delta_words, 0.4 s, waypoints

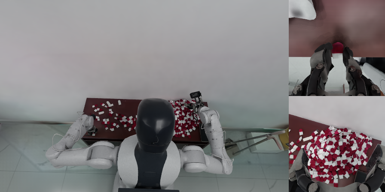R 394 1088 633, -21 57 79, 96 -3 27, 120. L -403 1381 481, 0 100 1, 100 0 0, 20. Camera 1403, 2 85 53, 100 -3 0

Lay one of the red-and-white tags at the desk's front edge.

L left 6 down 10 near 6 cw 2 close 14
